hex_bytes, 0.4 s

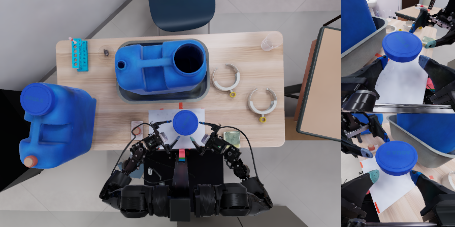R 70 1076 -106, -77 41 49, 52 -4 85, 75. L -28 1073 -101, 83 32 47, 50 -1 -87, 75. Camera 1214, -4 100 -3, 100 4 0

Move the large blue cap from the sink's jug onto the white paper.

5E678E8997FA8127F53725D286688080680B812362
